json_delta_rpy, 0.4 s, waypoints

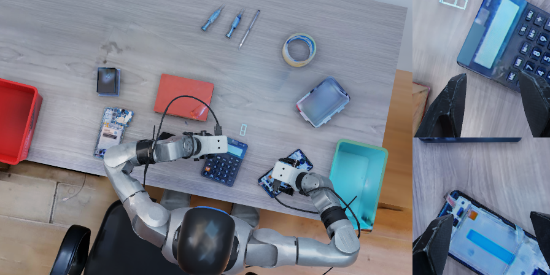R 191 -172 56, 9 56 -83, 99 -17 0, 66. L 229 29 66, 12 -48 -87, -97 -25 0, 40. Camera 177 39 1498, 5 1 -100, 20 -98 0

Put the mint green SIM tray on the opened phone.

{"right": {"position": {"x": 4.7, "y": -21.6, "z": 3.4}, "rotation": {"roll": 0.6, "pitch": 0.2, "yaw": 0.4}}, "left": {"position": {"x": 22.5, "y": -25.7, "z": -6.6}, "rotation": {"roll": 10.2, "pitch": 3.1, "yaw": -31.0}, "grip": 0.50}}
